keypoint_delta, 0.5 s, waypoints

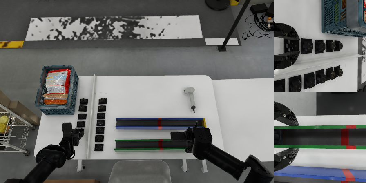R 284 1316 290, 0 100 0, -1 0 100, 62. L -394 1327 383, -1 79 62, 100 0 1, 32. Camera 1362, -1 90 45, 100 1 0

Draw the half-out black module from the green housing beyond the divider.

R500500500499500541500500458 L500507501468500501532500501
